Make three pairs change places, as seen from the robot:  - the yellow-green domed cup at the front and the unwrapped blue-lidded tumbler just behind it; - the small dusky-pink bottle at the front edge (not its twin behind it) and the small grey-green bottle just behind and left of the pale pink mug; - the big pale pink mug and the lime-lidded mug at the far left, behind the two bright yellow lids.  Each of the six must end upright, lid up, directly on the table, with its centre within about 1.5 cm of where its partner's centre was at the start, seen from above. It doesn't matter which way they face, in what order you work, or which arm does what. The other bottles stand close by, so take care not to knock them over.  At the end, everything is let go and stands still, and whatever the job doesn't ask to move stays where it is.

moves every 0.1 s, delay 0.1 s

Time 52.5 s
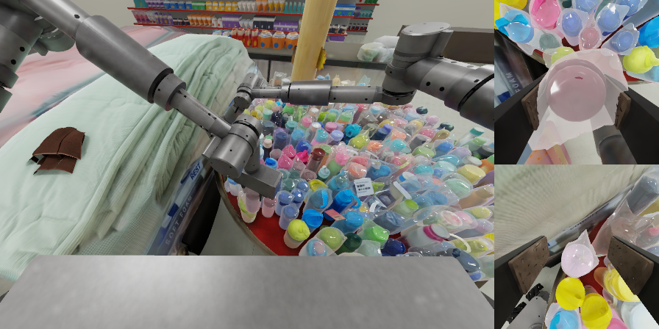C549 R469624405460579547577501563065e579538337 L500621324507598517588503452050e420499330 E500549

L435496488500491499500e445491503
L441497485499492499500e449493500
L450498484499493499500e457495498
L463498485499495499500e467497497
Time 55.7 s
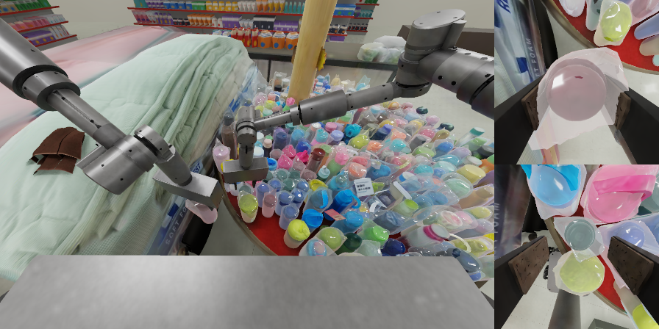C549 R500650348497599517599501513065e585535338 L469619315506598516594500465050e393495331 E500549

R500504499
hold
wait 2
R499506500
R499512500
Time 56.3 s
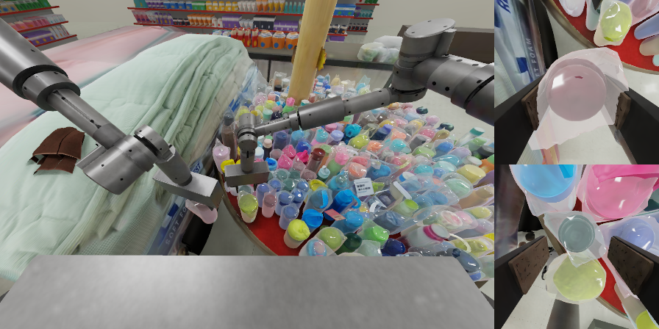C549 R500651348497598517599501513065e584538338 L469619315506598516594500465050e393495331 E500549

R498514499
R499508499
R500508501
R500512504
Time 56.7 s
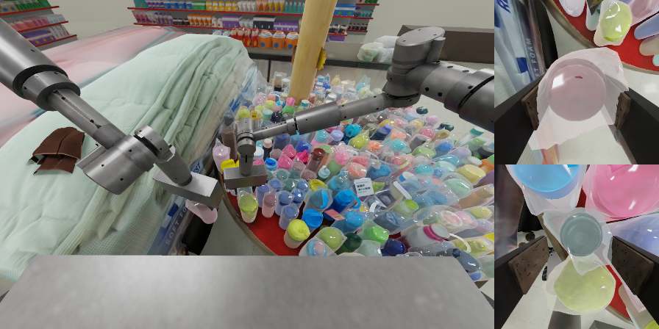C549 R499655348497598517599501513065e583541337 L469619315506598516594500465050e393495331 E500549

R500514504
R499514504
R499514504
R500513504
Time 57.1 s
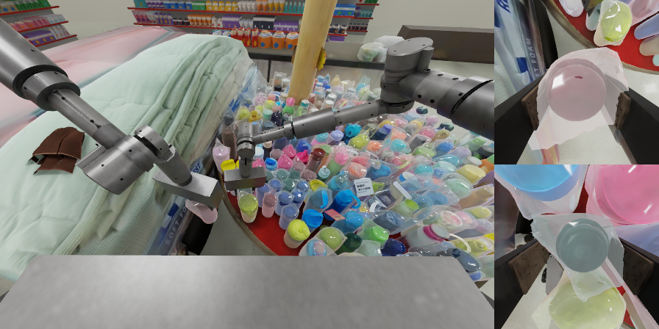C549 R499661350497598517599501513065e582544337 L469619315506598516594500465050e393495331 E500549

R500508502
R500502500500501499494
R500500499500500499494
R500500500500500500488
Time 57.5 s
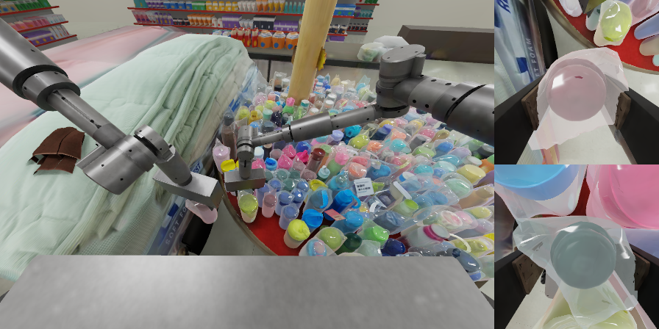C549 R499663351498599517599500513060e581546337 L469619315506598516594500465050e393495331 E500549

R500500500500500500488
R500500500500500500488
R500501500500500500488
R500501500500500500489
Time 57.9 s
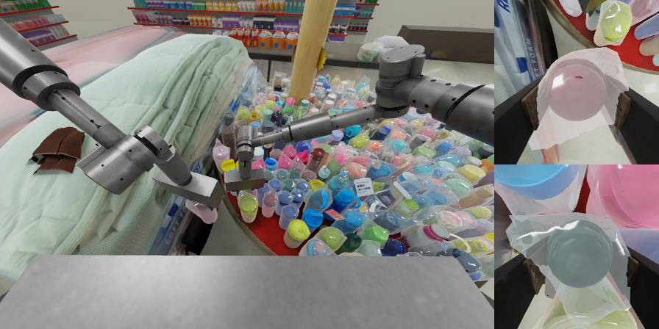C549 R499663351498599517599500513050e581546337 L469619315506598516594500465050e393495331 E500549

R500500500500500500494
R500500500500500500494
R500488500500500500494
R500475500500500500504
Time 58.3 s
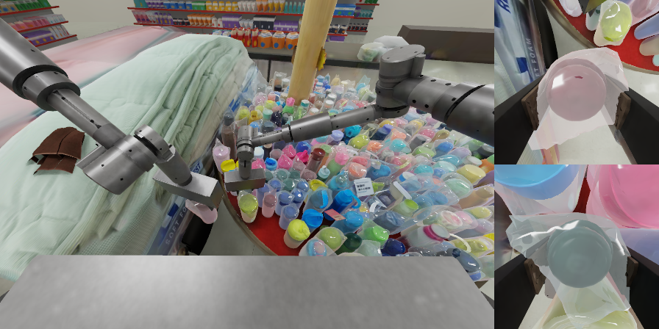C549 R499662350498599517599499513050e581544337 L469619315506598516594500465050e393495331 E500549

R499464501
R499457501
R499455501
R500455501
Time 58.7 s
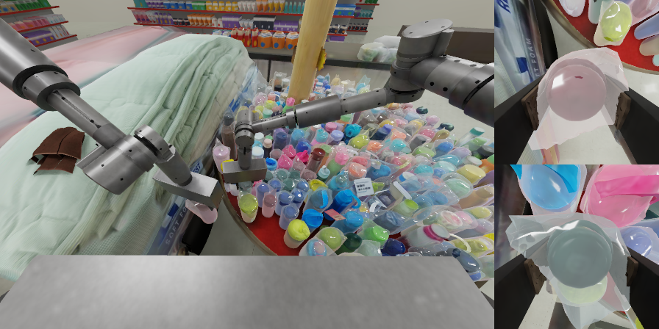C549 R499645351498599517599500513050e584535338 L469619315506598516594500465050e393495331 E500549

R500455502
R500455502
R499455501
R499455500
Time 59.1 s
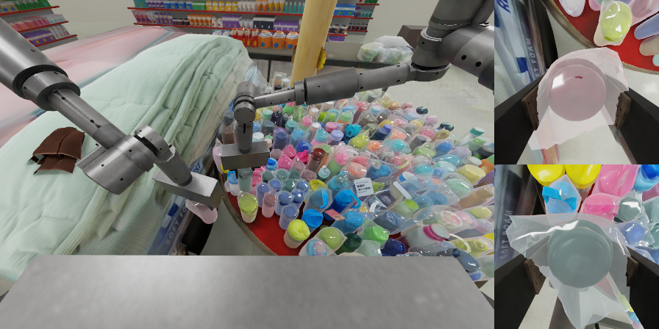C549 R499626351498599517599500512050e587525337 L469619315506598516594500465050e393495331 E500549

R500474501
R500494501
hold
hold
